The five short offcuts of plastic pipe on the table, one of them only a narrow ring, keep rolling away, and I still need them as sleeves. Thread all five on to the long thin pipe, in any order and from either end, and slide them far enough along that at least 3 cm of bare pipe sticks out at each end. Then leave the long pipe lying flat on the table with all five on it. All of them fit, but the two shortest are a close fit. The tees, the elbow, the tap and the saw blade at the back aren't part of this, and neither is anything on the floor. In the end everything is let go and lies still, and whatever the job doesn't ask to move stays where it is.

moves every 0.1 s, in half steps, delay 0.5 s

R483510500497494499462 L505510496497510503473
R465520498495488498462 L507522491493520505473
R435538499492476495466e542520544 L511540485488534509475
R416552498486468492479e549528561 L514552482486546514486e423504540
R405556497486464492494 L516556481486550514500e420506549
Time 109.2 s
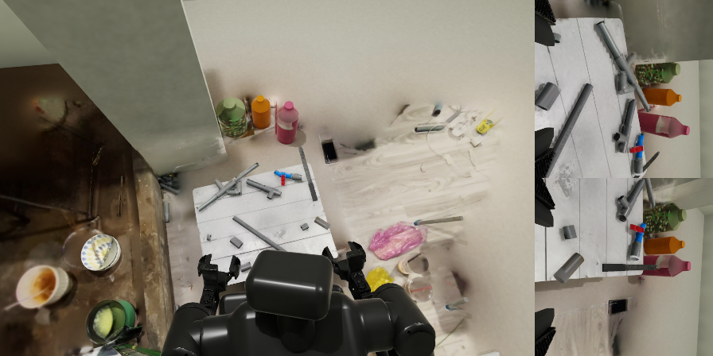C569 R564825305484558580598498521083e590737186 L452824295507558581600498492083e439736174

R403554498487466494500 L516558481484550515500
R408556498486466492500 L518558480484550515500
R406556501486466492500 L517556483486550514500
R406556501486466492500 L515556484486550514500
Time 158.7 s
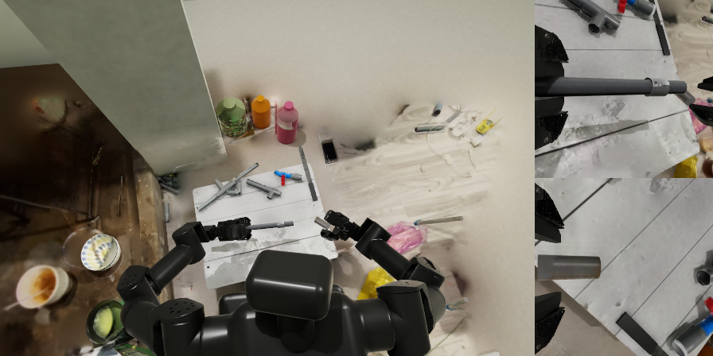C569 R560867333463586536553488584055e604747257 L477843323558577526508526404021e409739248

R502504499500502500460
R504500499500500500460
R502500499500500500470
R502500499500500500470
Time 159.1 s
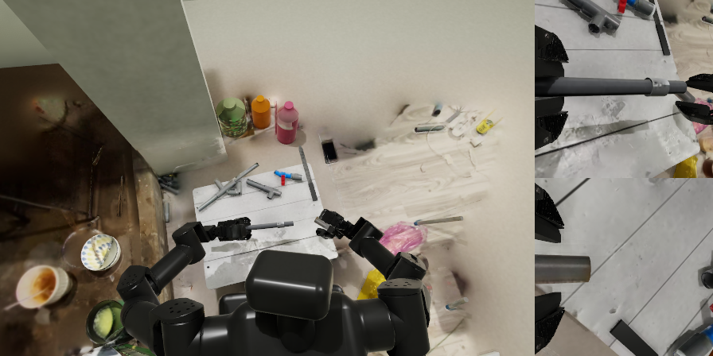C569 R558873336464586536553488584055e596750261 L477843323558577526508526404021e409739248

R502500499500502500470
hold
hold
hold
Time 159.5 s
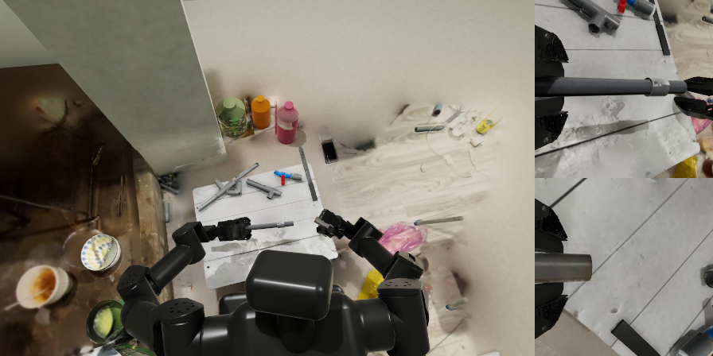C569 R558873336464586536553488584031e595750261 L477843323558577526508526404021e409739248

hold
hold
hold
hold
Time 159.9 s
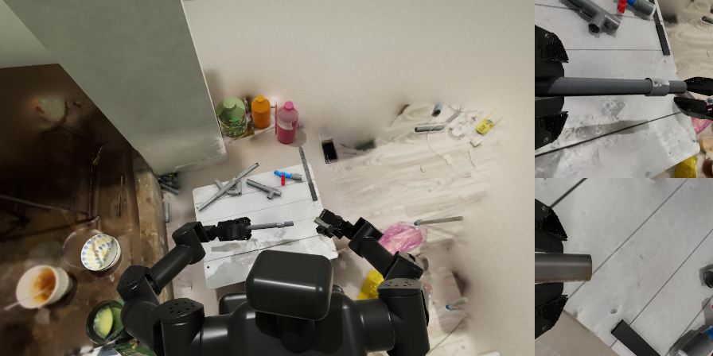C569 R558873336464586536554488583031e595750261 L477843323558577526508526404021e409739248

R497482497498496501490
R494464496497494499490
R479436489493478498490
R459416481489462498490
R452406486486454497490
R445404489483450496490
R440412493485448495490
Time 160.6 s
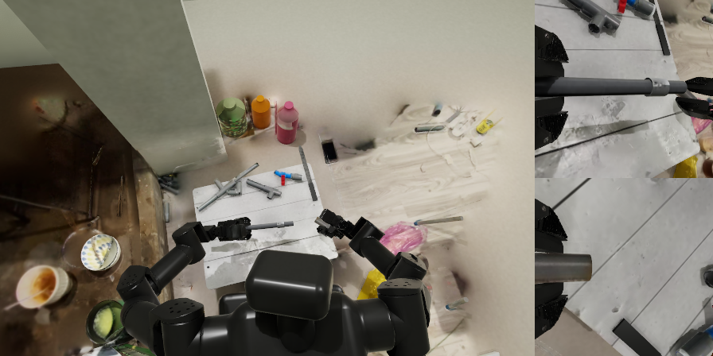C569 R559870335464587534553488584031e599748261 L477843323558577526508526404021e409739248

R435418497485450495490
R434442495487458494490
R433462497490466495490
R451484495495482498490
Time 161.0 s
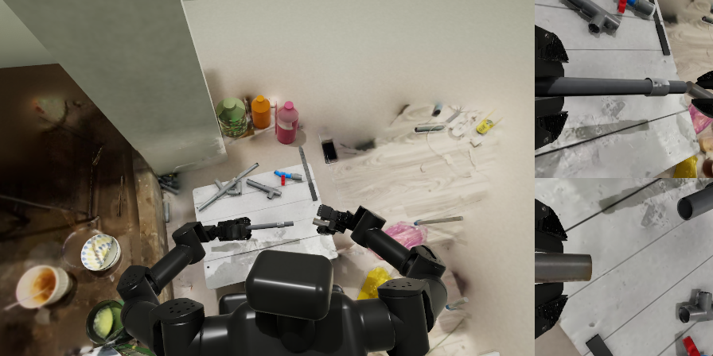C569 R553856331460590515529497596031e608742264 L477843323558577526508526404021e409739248

R477496500
R496502500
R493500498
hold
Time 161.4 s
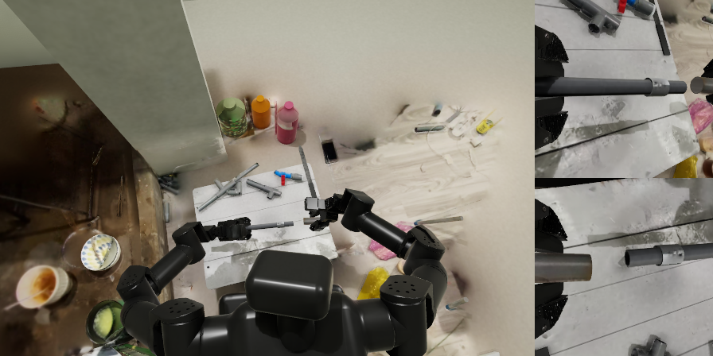C569 R539841328463592490495508600031e606737274 L477843323558577526508526404021e409739248

hold
hold
R493500498
R489500500500498500490
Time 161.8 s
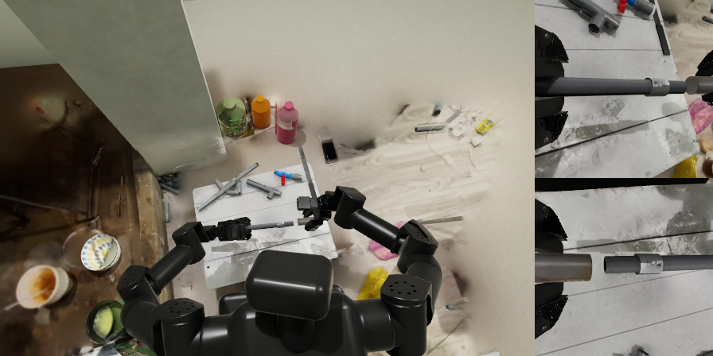C569 R536841328463592490493508599031e603737277 L477843323558577526508526404021e409739248

R484502497
R483504496499498498490
R486504497
R485502499
R491504499496500500490
R491504499494500500490
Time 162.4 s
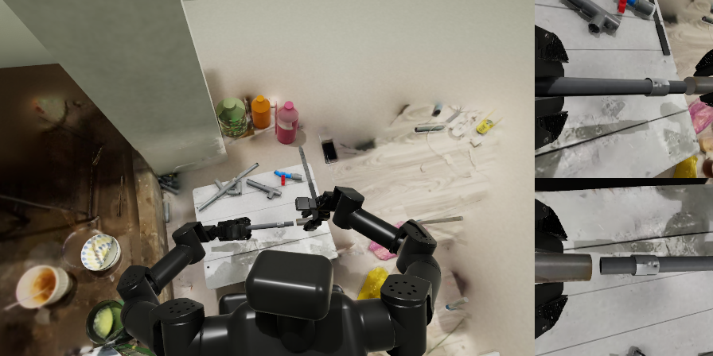C569 R534841328463592489492508599031e602737277 L477843323558577526508526404021e409739248

R496506500489500504490
R496508500486502508490
R501508502483504506490
R501506502483502506490
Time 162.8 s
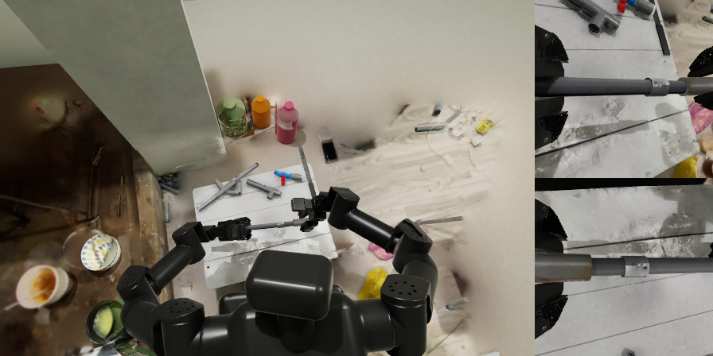C569 R531842327464593488492510599031e599738278 L477843323558577526508526404021e409739248

R493504503486502509490
R486502503489502511490
R465500498495502508490
R448498498
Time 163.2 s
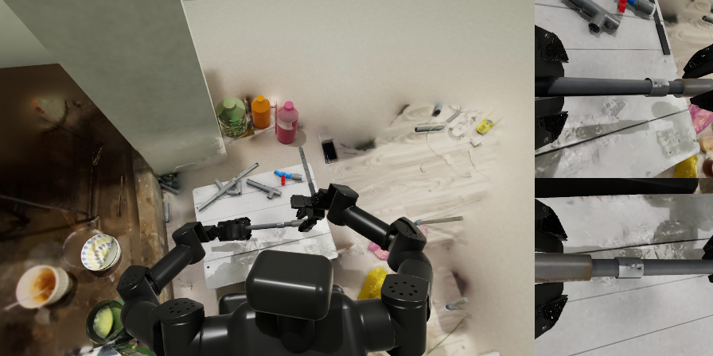C569 R529843326460589479492519598031e595739280 L477843323558578526508526404021e409739248

R427498493
R420498492
R421500494
R425502494
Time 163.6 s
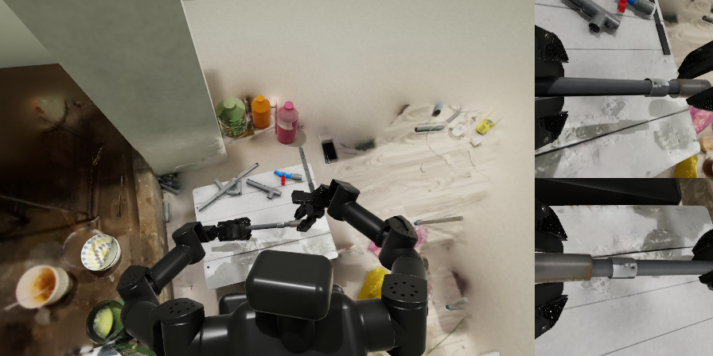C569 R525843326455585473491526596031e589740282 L477843323558578526508526404021e409739248

R441502497
R458502497
R485502501
R496502501
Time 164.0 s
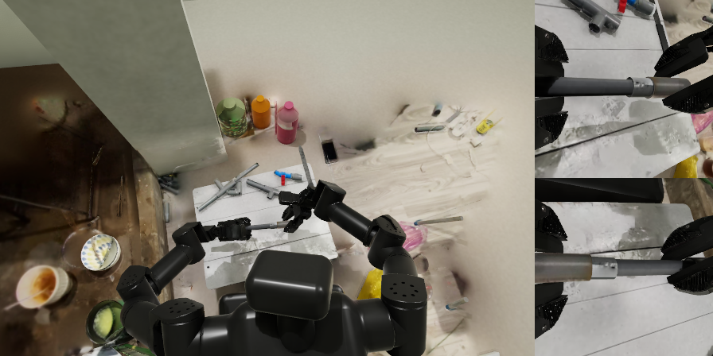C569 R510843325453584473491525596031e581741283 L477843323558578526508526404021e409739248

R503502503
hold
hold
hold
